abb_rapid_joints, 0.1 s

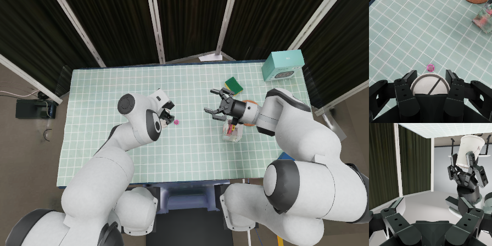R joints -8 -7 -5 -159 97 94 -17, 420 -101 284, 37 93 0, -93 37 0, 85. L joints -14 -23 -7 -161 -39 153 22, 394 83 209, 23 -35 -91, -82 -57 1, 48. Camera 52 20 1127, 30 -1 -95, -4 -100 0
T_ROB_R: MoveAbsJ [-8.2,-7.3,-5.4,-158.8,96.5,93.9,-17.0], vmax, fine, tool0;
T_ROB_R: g_MoveTo 84.8;
T_ROB_L: MoveAbsJ [-14.4,-23.1,-6.8,-161.1,-39.3,153.2,22.0], vmax, fine, tool0;
T_ROB_L: g_MoveTo 48.0;

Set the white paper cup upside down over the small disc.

T_ROB_R: g_MoveTo 84.9;
T_ROB_L: MoveAbsJ [-13.2,-18.4,-8.6,-159.1,-35.6,153.4,20.5], vmax, fine, tool0;
